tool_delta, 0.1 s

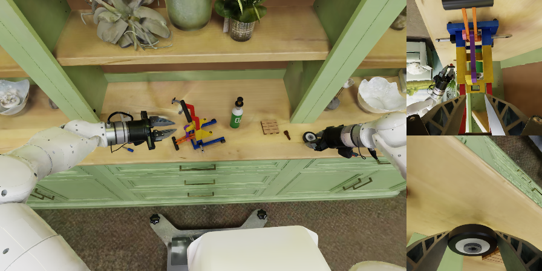R 426 767 430, -33 85 40, -78 -1 -62, 56. L -111 667 421, 90 30 31, -31 -5 95, 23. Camera 809, 0 87 50, 100 0 0

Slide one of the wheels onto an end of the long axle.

R483513496494493494459 L474500476499502506501
